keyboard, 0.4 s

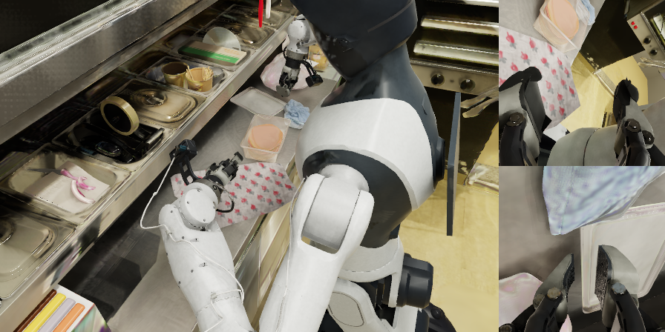R 140 804 1256, -20 95 -23, -64 -30 -71, 20. L -50 652 692, 31 26 92, 67 -74 -1, 61. Camera 843, 0 69 72, 100 0 0

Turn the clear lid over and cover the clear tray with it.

R> f21 x4 L> x1
